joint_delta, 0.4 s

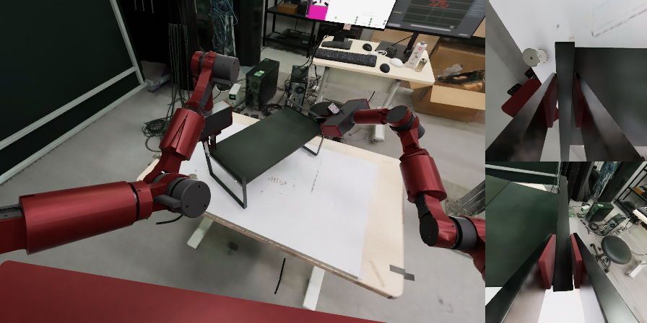R joints 157 -86 -93 -30 44 57 -67, 850 -188 189, 64 52 -57, 73 -64 24, 15. L joints -143 -125 85 -61 28 116 -62, 628 196 190, -1 1 -100, 75 -66 -1, 15. Torso joints 483. Base. Head 8 48. Camera 95 11 737, 66 9 -74, 14 -99 0

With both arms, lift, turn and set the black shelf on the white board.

R421509487266400569687485 L461521506524466513565485 B500500500
